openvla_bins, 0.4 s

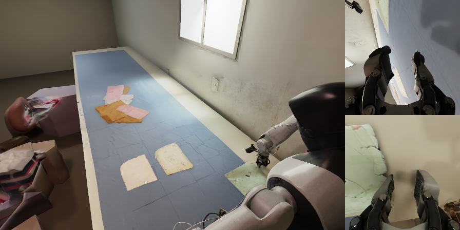R 664 379 1346, 15 78 61, 88 -38 28, 35. L 288 553 998, 51 -3 86, -26 95 19, 33. Camera 1077, 0 -83 -55

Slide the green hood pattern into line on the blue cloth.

131 134 121 131 125 122 75 128 128 128 128 128 128 71
